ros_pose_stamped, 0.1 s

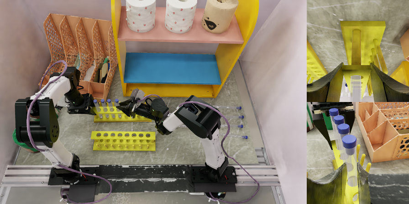R 287 120 130, 31 94 10, 95 -32 0, 13. L 289 251 79, -1 -13 -99, 100 2 -1, 37. Camera -187 2 942, 52 -4 -85, -2 -100 4
right_pose: {position: {x: 0.2874, y: 0.1200, z: 0.1297}, orientation: {x: -0.542, y: -0.392, z: -0.604, w: 0.433}}
right_gripper: {position: 0.0132}
left_pose: {position: {x: 0.2888, y: 0.2505, z: 0.0788}, orientation: {x: 0.700, y: 0.711, z: -0.050, w: 0.045}}
left_gripper: {position: 0.0367}

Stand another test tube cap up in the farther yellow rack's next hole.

right_pose: {position: {x: 0.2878, y: 0.1193, z: 0.1250}, orientation: {x: -0.546, y: -0.394, z: -0.601, w: 0.431}}
right_gripper: {position: 0.0000}
left_pose: {position: {x: 0.2889, y: 0.2505, z: 0.0791}, orientation: {x: 0.700, y: 0.711, z: -0.049, w: 0.044}}
left_gripper: {position: 0.0177}
